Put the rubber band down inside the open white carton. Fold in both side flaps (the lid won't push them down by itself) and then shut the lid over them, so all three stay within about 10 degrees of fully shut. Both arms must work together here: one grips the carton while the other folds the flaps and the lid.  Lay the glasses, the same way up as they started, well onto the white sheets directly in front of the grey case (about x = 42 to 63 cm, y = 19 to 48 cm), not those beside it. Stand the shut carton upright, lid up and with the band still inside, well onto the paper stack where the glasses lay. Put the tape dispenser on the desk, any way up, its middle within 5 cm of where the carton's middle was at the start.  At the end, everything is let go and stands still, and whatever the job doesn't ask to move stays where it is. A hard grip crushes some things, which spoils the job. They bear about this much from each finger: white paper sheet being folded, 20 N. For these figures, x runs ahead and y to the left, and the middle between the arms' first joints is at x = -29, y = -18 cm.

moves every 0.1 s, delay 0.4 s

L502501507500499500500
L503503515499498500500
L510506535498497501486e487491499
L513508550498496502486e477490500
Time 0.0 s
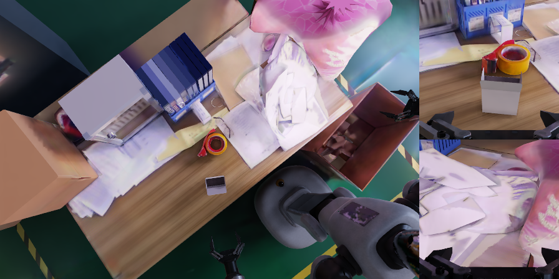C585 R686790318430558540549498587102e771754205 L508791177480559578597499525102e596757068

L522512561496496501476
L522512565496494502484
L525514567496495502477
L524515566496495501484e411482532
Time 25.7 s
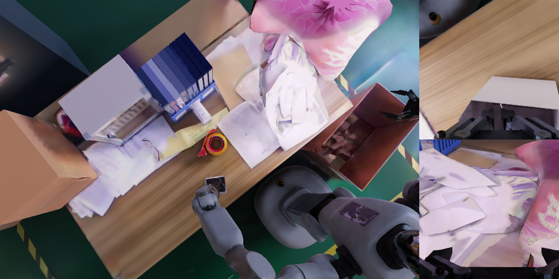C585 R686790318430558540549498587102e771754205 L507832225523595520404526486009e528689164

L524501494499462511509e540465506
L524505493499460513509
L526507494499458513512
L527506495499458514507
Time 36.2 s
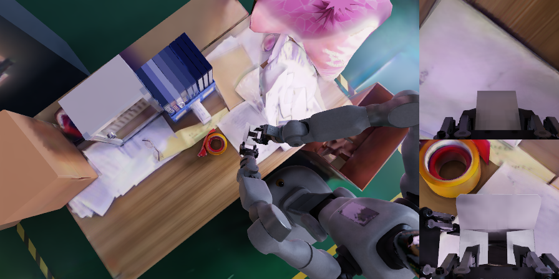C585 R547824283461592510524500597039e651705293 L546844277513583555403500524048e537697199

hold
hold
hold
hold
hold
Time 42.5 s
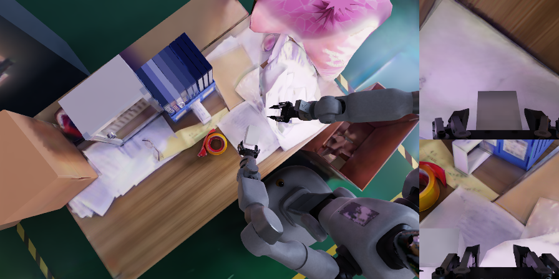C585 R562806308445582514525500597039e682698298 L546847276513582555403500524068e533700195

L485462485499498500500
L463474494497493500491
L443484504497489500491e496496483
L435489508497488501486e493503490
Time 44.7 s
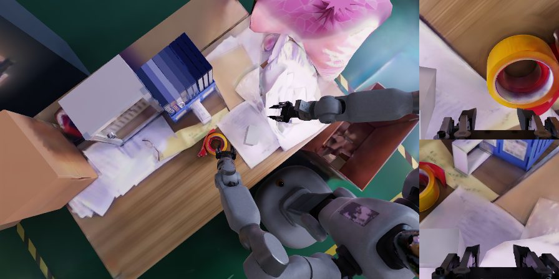C585 R562806308445582514525500597039e682698298 L513826272502586550400500504050e533689180

L500517515
L499515513
L500508508501500500462
L500501504501500500462
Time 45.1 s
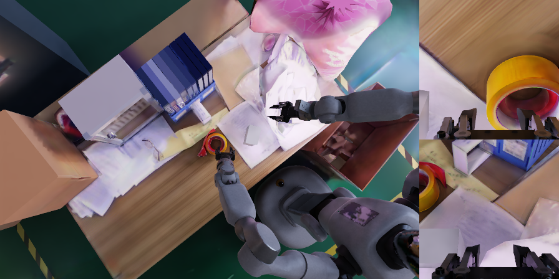C585 R562806308445582514525500597039e682698298 L513838271502587550400500504050e530696185

L499498503501500500472
L500499501500500500486
L500499501500500500486
L500499501500500500486
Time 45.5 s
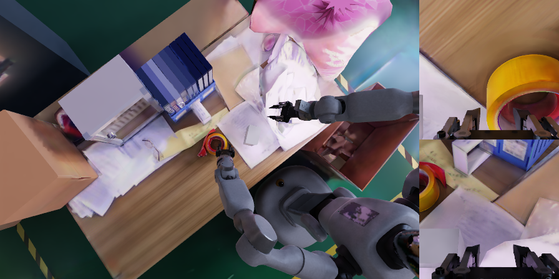C585 R562806308445582514525500597039e682698298 L513844275502587550400500504033e529701189

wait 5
L500492500
L500485498
L500475489
L500471478
L501481457
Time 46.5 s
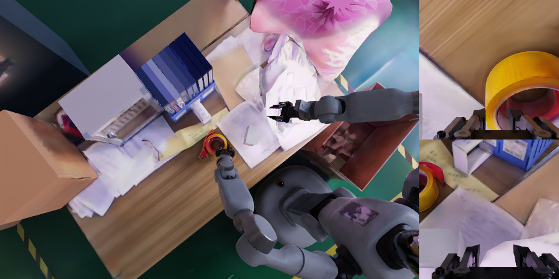C585 R562806308445582514525500597039e682698298 L513843275502587550400501504026e529700189

L503493442
L505503430
L507501432
L505502438e498491456
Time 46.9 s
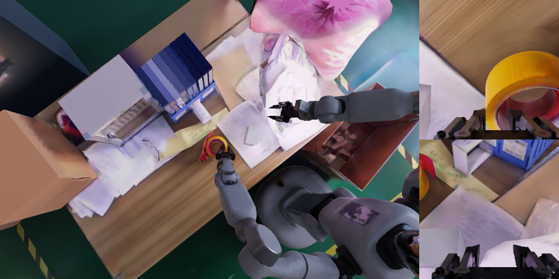C585 R562806308445582514525500597039e682698298 L513833270502586551400500504026e530693181

L505504442e499494460
L504511462
L503517480
L502518490
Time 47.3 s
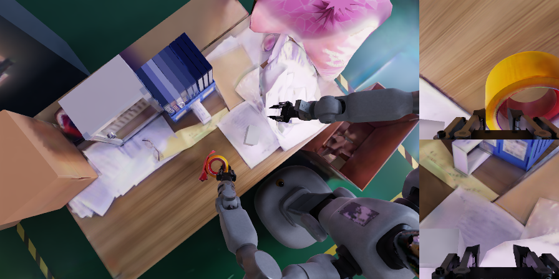C585 R562806308445582514525500597039e682698298 L514833244502586550400500504026e529687166

L500518491
L499512495
L499507498
L499504501
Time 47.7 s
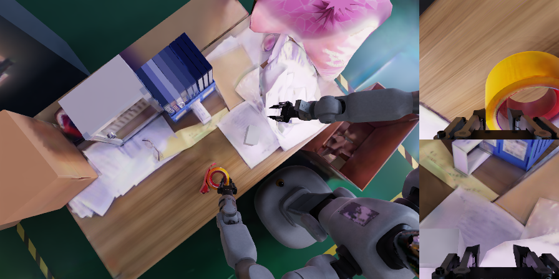C585 R562806308445582514525500597039e682698298 L515837231502586550400500504026e527688158

L499505501
L500503500
hold
L500500500500500500519
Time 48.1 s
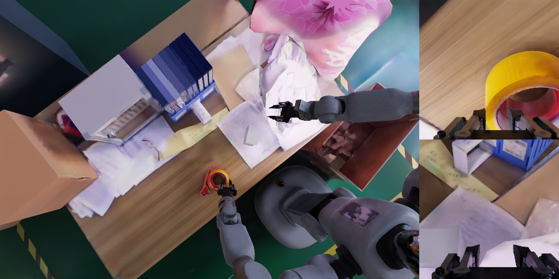C585 R562806308445582514525500597039e682698298 L515842229502587550400501504026e525691158

L500500500500500500519
L500500500500500500516
L500500500500500500505
hold
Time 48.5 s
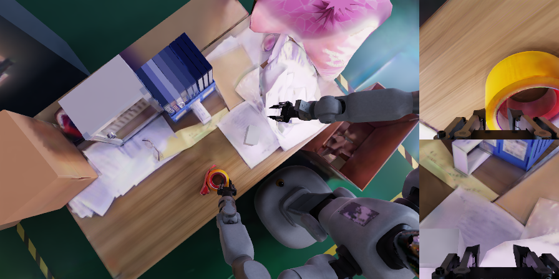C585 R562806308445582514525500597039e682698298 L515843229502587550400501504027e525692159

hold
hold
hold
hold
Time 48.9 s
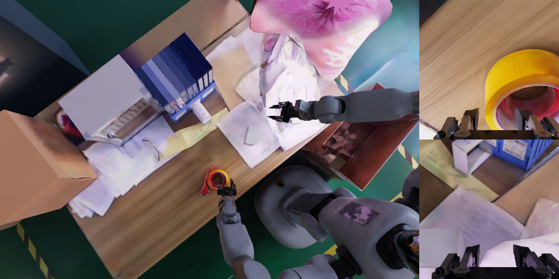C585 R562806308445582514525500597039e682698298 L515843229502587550400501504044e525692158

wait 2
L500495497
L500489495
L500476487
L501465481
L500460479
L501460478
L501471483
L501482489
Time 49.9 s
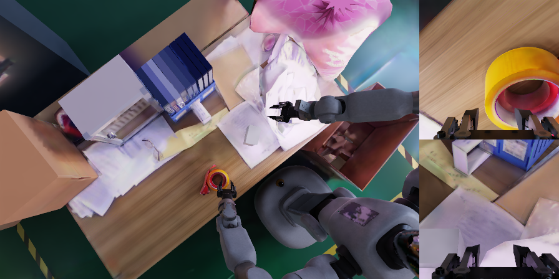C585 R562806308445582514525500597039e682698298 L515836226502586550400501504044e529686154

L502494494
L500498497
L501501498
L501501498
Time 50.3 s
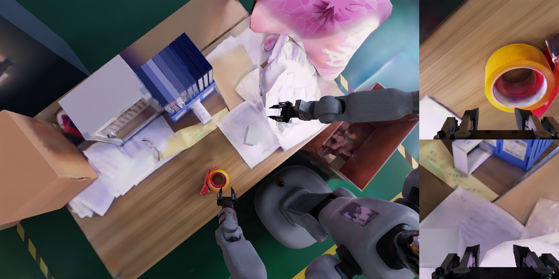C585 R562806308445582514525500597039e682698298 L515822220502586550400500504044e538675147

hold
hold
hold
hold
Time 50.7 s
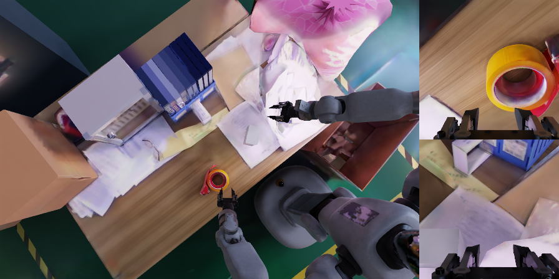C585 R562806308445582514525500597039e682698298 L515820219502586550400500504044e539674146

hold
hold
hold
hold
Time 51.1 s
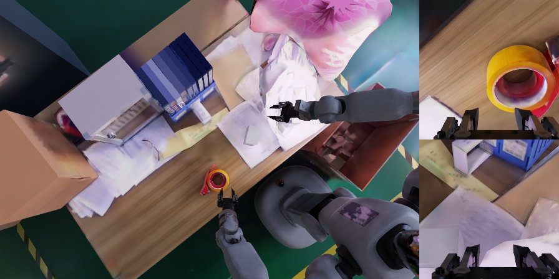C585 R562806308445582514525500597039e682698298 L515821219502586550400501504044e539674146

hold
hold
hold
hold
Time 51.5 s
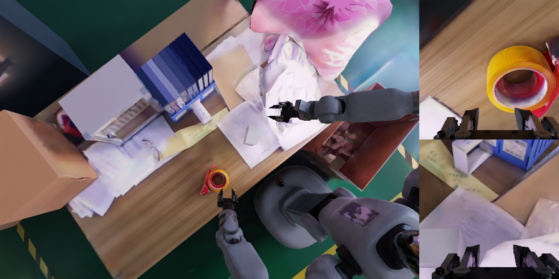C585 R562806308445582514525500597039e682698298 L515821219502587550400501504044e539674146

hold
hold
hold
hold
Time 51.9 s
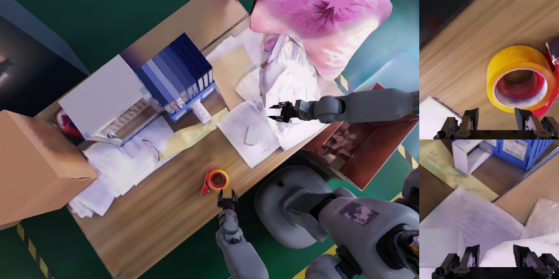C585 R562806308445582514525500597039e682698298 L515821219502587550400501504044e539674146

done
